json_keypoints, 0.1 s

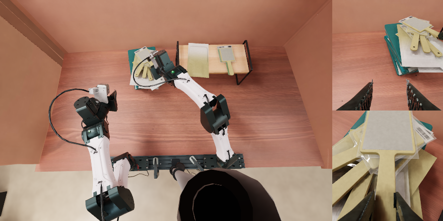R 513 102 163, 61 42 -67, 56 -83 -1, 22. L 328 304 243, 89 -12 -44, -13 -99 1, 40. Camera 16 35 900, 31 1 -95, -2 -100 -2
{"right": {"points": [439.9, 51.7, 243.6, 501.1, 119.8, 163.1, 524.9, 84.8, 162.8]}, "left": {"points": [221.3, 318.7, 295.7, 324.4, 274.7, 243.5, 332.2, 333.7, 243.1]}}

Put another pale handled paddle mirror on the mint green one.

{"right": {"points": [425.9, 37.4, 296.0, 495.2, 96.7, 217.3, 506.3, 80.1, 217.2]}, "left": {"points": [221.2, 318.4, 295.6, 324.4, 274.5, 243.6, 332.2, 333.9, 243.3]}}
